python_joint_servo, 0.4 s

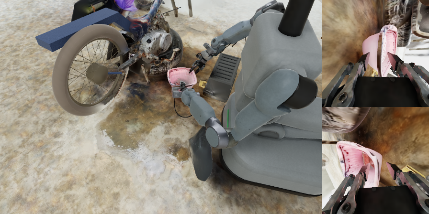R joints -101 26 26 82 131 -23 4, 289 -484 99, 48 26 -84, -74 -40 -55, 51. L joints 45 -87 34 -67 -99 14 -16, 364 -296 120, 26 -78 -57, 11 -56 82, 52. Camera 304 670 1151, 12 -58 -80, -98 -21 0
right.servo_j([-1.771, 0.458, 0.460, 1.439, 2.284, -0.409, 0.071])
right.gripper.move(0.051)
left.servo_j([0.779, -1.513, 0.587, -1.168, -1.726, 0.245, -0.277])
left.gripper.move(0.052)

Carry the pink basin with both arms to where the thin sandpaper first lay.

right.servo_j([-1.663, 0.486, 0.375, 1.390, 2.264, -0.414, 0.078])
right.gripper.move(0.052)
left.servo_j([0.731, -1.546, 0.647, -1.086, -1.768, 0.211, -0.243])
